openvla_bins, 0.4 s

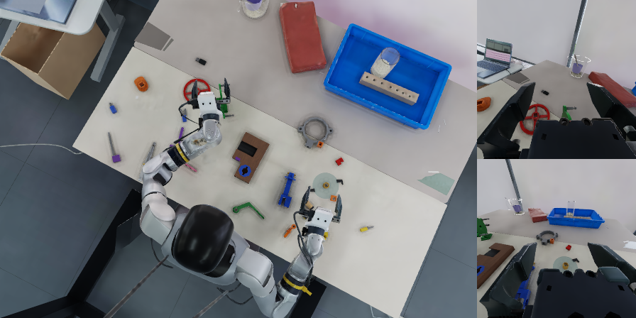R 249 102 1320, 27 -90 34, 96 26 -6, 82. L -82 -232 1354, -3 -96 28, 99 -6 -10, 82. Camera 1468, 0 -17 -98

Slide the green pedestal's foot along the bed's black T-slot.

128 128 128 128 128 128 255 131 133 130 124 123 123 255
